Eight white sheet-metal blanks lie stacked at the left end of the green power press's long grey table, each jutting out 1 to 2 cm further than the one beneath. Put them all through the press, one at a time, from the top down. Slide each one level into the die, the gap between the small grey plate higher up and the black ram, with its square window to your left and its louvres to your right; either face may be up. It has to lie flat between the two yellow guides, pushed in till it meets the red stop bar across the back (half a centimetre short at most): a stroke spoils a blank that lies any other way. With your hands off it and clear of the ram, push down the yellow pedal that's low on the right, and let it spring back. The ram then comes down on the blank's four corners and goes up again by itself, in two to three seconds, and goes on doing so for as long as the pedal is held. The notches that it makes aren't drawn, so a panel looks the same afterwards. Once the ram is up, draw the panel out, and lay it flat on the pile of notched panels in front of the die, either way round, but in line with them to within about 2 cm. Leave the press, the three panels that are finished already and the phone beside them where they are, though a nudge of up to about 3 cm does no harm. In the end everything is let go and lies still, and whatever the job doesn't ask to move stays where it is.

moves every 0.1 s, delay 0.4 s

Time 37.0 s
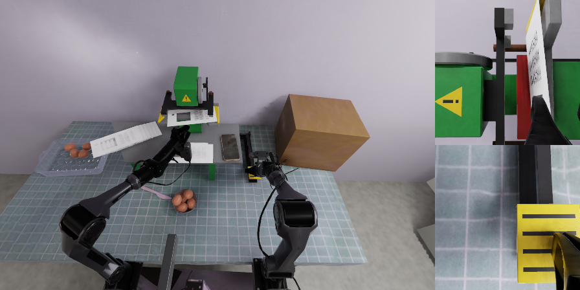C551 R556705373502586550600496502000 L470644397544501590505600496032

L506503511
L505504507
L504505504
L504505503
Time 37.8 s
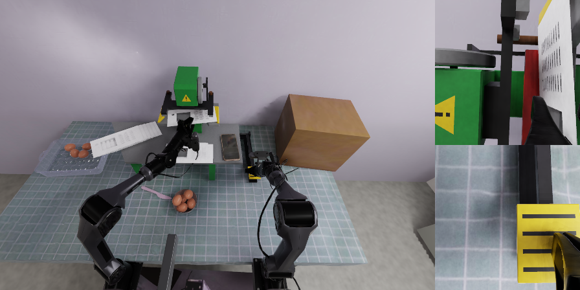C551 R556705373502586550600496502000 L473642407536499593509600497032

L501498499
L499497498500501501500
L497495491500503502499
L495494485500504502499
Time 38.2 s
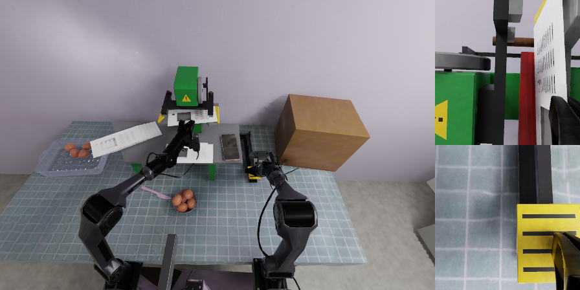C551 R556705373502586550600496502000 L474644407537501593508600496002

L492495477500506503499
L489495472501507503499
L489497470501506502499
L490498469501506502499
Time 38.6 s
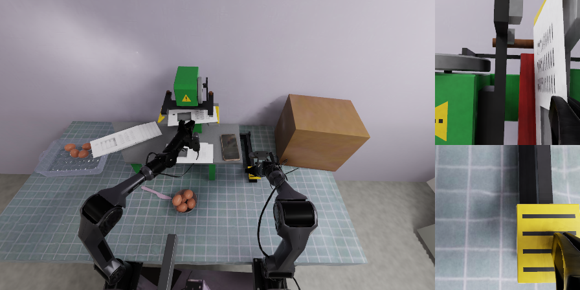C551 R556705373502586550600496502000 L474644407538501593508600496002

L493500469501504501499
L494502469501503501499
L496503474
L499500478
